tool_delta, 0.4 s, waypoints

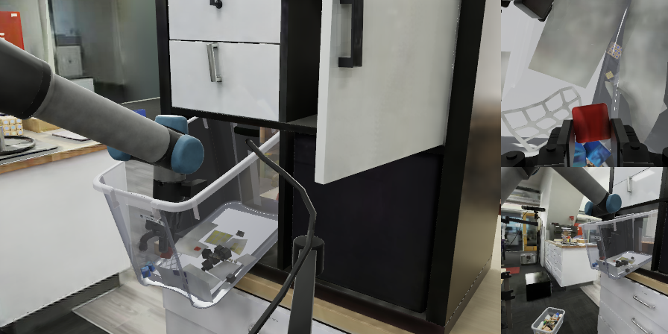R -201 514 1105, -7 99 -12, -33 -14 -93, 24. Camera 570, 0 28 96, 100 0 0

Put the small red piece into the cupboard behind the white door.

R501500492502500500476
